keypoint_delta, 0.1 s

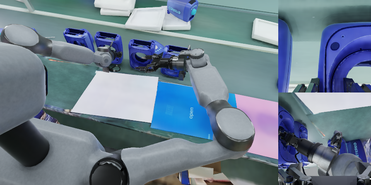R 9 607 575, -87 36 34, -40 -10 -91, 87. L -132 768 825, 19 58 79, -97 0 23, 34. Camera 860, 1 84 54, 100 -1 0

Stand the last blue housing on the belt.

R500500500502500504498499496 L500504500533499493466499509
